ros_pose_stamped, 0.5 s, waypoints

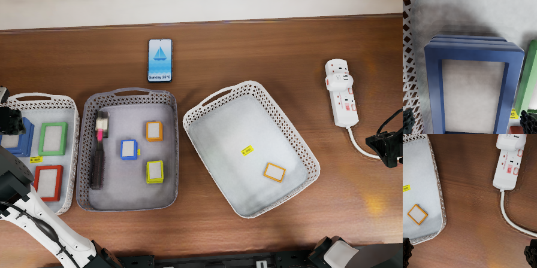R 241 -373 261, 53 23 -82, 24 -96 -11, 88. L 365 543 77, 4 3 -100, 1 -100 -3, 83. Camera 16 28 905, 36 -1 -93, -4 -100 -1
right_pose: {position: {x: 0.2409, y: -0.3727, z: 0.2615}, orientation: {x: -0.948, y: -0.102, z: -0.287, w: 0.090}}
right_gripper: {position: 0.0876}
left_pose: {position: {x: 0.3646, y: 0.5431, z: 0.0769}, orientation: {x: -1.000, y: -0.004, z: -0.018, w: 0.014}}
left_gripper: {position: 0.0826}

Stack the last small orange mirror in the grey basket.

right_pose: {position: {x: 0.2410, y: -0.3726, z: 0.2610}, orientation: {x: -0.948, y: -0.102, z: -0.287, w: 0.087}}
left_pose: {position: {x: 0.3394, y: 0.4069, z: 0.1276}, orientation: {x: -1.000, y: -0.002, z: -0.008, w: 0.004}}
left_gripper: {position: 0.0819}
